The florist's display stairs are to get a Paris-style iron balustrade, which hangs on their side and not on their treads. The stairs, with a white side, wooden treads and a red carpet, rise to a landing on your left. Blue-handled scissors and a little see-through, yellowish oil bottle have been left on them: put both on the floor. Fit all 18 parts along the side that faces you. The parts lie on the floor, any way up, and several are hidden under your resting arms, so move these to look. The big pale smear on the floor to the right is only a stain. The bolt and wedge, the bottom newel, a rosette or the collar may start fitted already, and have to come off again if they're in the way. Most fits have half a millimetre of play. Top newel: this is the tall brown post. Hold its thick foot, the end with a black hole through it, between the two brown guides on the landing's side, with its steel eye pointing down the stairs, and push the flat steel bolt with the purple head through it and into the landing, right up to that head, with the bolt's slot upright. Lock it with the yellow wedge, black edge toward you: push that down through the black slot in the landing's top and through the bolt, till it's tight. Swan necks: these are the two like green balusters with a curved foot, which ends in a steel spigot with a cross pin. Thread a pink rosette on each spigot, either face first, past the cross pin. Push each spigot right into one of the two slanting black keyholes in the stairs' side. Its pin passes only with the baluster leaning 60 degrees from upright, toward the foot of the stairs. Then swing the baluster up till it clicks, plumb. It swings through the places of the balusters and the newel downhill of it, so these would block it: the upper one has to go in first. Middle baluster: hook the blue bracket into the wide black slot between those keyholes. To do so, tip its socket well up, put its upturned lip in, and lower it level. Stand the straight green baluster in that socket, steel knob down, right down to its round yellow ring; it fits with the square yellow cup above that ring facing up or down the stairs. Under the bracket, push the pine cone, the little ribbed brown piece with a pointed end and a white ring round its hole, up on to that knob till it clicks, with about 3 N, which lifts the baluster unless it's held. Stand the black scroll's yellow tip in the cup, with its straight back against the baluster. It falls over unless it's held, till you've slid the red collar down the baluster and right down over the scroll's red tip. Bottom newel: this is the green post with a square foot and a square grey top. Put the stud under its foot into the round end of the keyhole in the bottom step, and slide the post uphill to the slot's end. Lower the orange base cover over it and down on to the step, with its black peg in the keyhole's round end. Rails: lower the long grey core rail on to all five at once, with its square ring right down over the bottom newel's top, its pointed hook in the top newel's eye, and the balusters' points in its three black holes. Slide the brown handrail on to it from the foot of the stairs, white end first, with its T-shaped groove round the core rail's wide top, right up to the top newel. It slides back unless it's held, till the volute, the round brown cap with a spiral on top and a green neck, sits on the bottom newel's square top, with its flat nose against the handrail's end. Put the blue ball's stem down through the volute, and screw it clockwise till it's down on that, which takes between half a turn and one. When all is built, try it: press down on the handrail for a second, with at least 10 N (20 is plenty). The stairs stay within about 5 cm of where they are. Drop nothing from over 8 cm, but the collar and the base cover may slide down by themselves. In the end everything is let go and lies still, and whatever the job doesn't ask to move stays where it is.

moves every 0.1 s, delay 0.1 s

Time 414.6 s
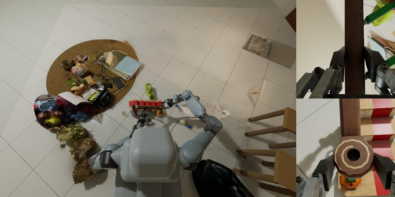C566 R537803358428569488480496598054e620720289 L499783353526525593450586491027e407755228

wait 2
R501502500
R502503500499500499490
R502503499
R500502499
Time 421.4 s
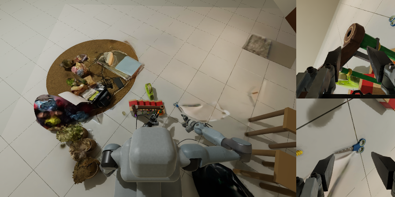C566 R602830337471576559439438550057e643695249 L530800345557517581532585459038e427763220

R542525470507470488500
R543524472508470488500 Le493500507
R541525472507471488500 Le492500508
R541524472507471488500
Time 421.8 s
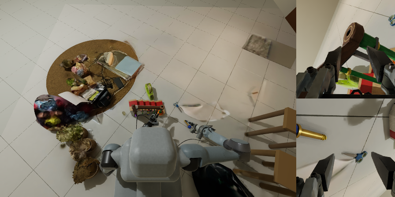C566 R616839326458575551416447508057e642699250 L530800345557517580532585459038e426762221

R540523473508470488500
R541523473508470488500
R537520476506475490500
R533517480505479491500e492524503
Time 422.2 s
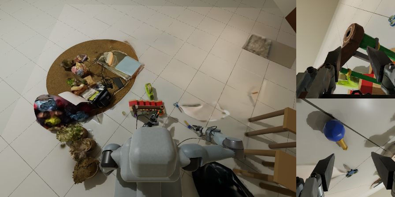C566 R628846317450576541414460469057e640706253 L530800345557517580532585459038e426762222

R519510488503489494500e495514499 Le495500506
R509503498 Le495500505
hold
hold
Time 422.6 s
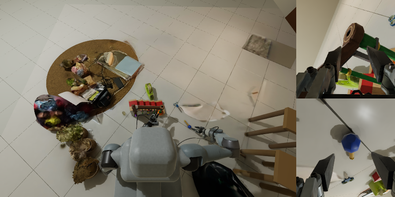C566 R634850313449578537417467456056e638712254 L530800345557517580532585459038e425762223

hold
R495510503500499501500
R490521506
R486525509
R488522509
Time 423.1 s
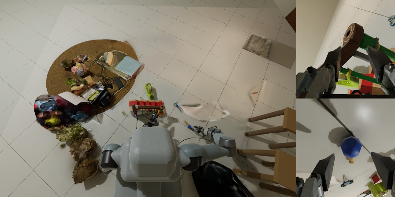C566 R630856315448577537418466455056e636717256 L530800345557517580532585459038e425762223

R493515508
R495510506
R500504503
R500502501
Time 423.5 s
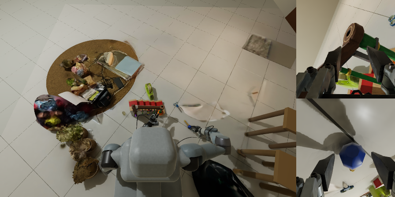C566 R628861317448577537417466455056e633722258 L530800345557517580532585459038e425762223

hold
hold
R500501501500499500460
R500501501500499500460
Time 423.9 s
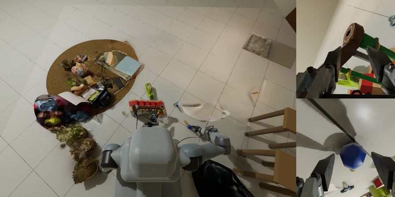C566 R628861317448577536417466455045e633722258 L530800345557517580532585459038e425762223

R499500501500500500460
R499500500500500500462
R499500500500500500462
R500500500500500500462
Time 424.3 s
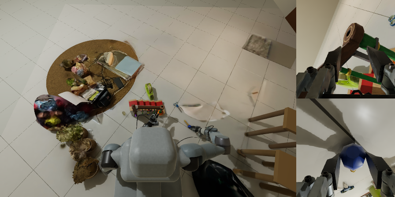C566 R628861317448577537417466455039e634719257 L530800345557517580532585459038e425762223

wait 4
R497479503500501501490
R494458506500503503490
R480448523500510511490
R462450536500516518490
R453451541501517520490
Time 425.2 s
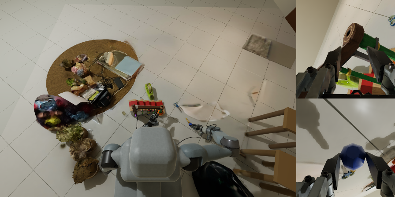C566 R621843325444571544417455467039e639709254 L530800345557517580532585459038e425762223

R459451540500518519490
R460452539499518519490
R457452537498517520490
R455451535493518522490
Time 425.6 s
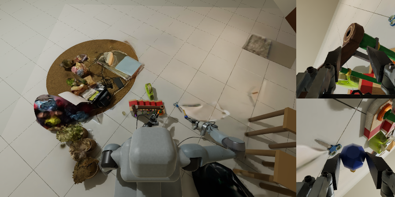C566 R606824341441556559427432491039e641702251 L530800345557517580532585459038e425762223

R453451534489518524490
R450451532487517525490
R448452529484516526490
R449454525481515526490
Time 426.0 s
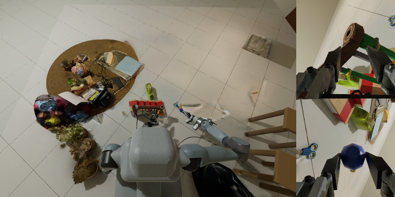C566 R587806354440548565458413526039e643697250 L530800345557517580532585459038e425762223

R450454522479514525490
R451457518476513522490
R452459515475511521490e500501500
R454460512475512520490e499504501
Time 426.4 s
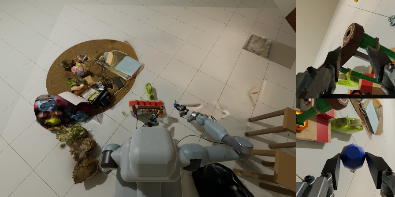C566 R568791362438550560498422562039e643696251 L530800345557517580532585459038e425762223

R457465511474514519490
R457468506474515517490
R460469506474517515490
R464475500476520514490
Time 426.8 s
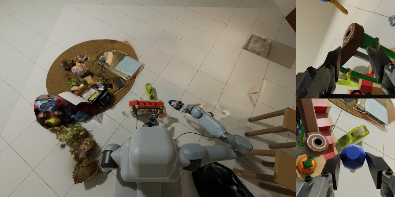C566 R555780365438557555530452583039e642698253 L530800345557517580532585459038e425762223

R467481497478522514490
R472492490480526512490
R476498488483529509490
R479501485487522507490
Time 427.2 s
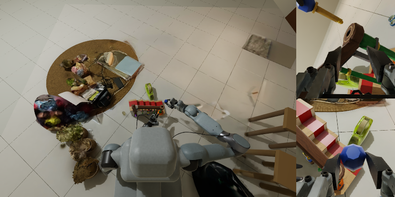C566 R544776364452565559572491569039e641702256 L530800345557517580532585459038e425762223

R482500488491515505490
R492499496496508502490
R495498498
hold
